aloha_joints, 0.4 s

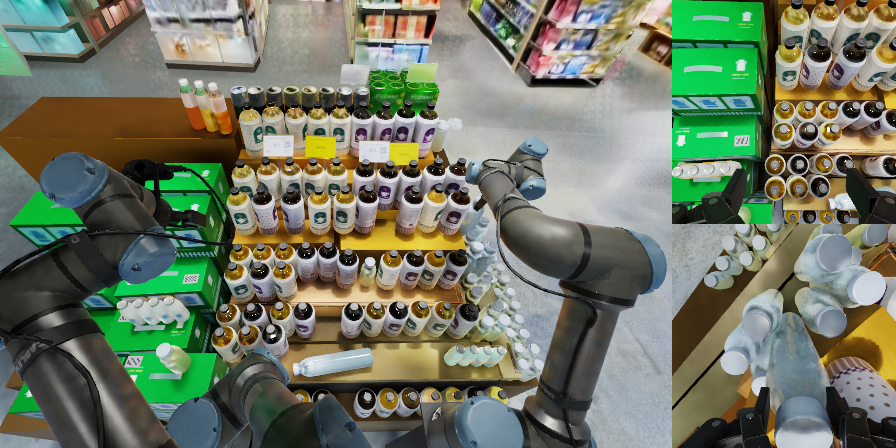R joints -102 -131 -69 -63 99 123, 740 -564 401, 13 12 -98, -70 71 0, 52. L joints -45 -55 -110 -85 72 40, 377 371 705, 47 -1 -88, 2 -100 3, 88. Camera -76 28 1259, 64 -2 -77, -1 -100 2
[-0.793, -0.955, -1.928, -1.484, 1.249, 0.691, 1.00, -1.787, -2.289, -1.196, -1.106, 1.730, 2.153, 0.59]

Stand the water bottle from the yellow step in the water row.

[-0.793, -0.955, -1.928, -1.484, 1.249, 0.691, 1.00, -1.788, -2.312, -1.231, -1.049, 1.731, 2.151, 0.13]
